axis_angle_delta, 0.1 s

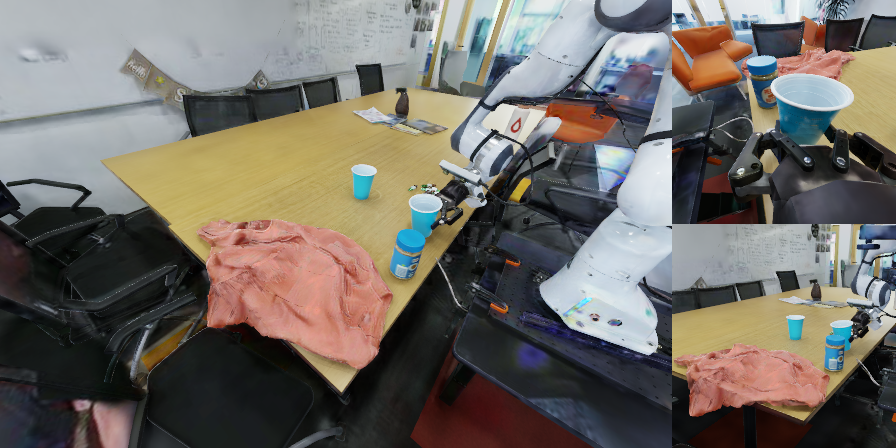R 412 -7 76, 31 84 -46, 93 -36 -3, 75. Camera 257 697 565, 45 -65 -61, -80 -60 4

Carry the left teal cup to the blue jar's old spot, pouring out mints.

position: 0.6 3.0 -1.4; rotation: 0.77 -0.58 -0.25 7.7; gripper: 3.5
